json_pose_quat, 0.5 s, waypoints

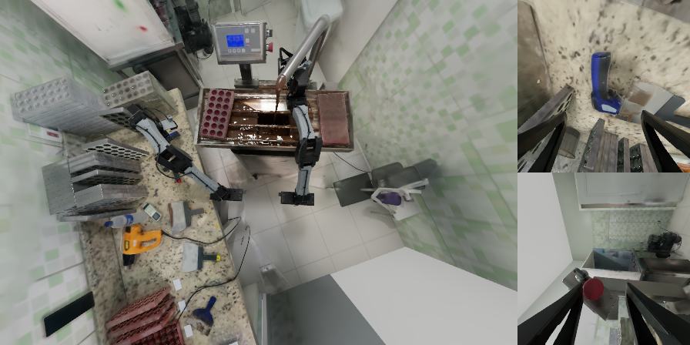R 672 -58 343, 88 46 14, 14 4 -99, 56. L 343 617 122, 6 27 -96, -75 -62 -22, 98. Camera 42 -7 957, 12 4 -99, 6 -100 -3
{"right": {"position": [0.672, -0.058, 0.343], "rotation": [0.641, -0.565, 0.333, -0.399], "gripper": 0.056}, "left": {"position": [0.343, 0.617, 0.122], "rotation": [0.136, -0.900, 0.413, 0.032], "gripper": 0.098}}

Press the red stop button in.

{"right": {"position": [0.684, -0.053, 0.360], "rotation": [0.665, -0.528, 0.331, -0.411], "gripper": 0.055}, "left": {"position": [0.343, 0.617, 0.121], "rotation": [0.135, -0.900, 0.414, 0.032]}}
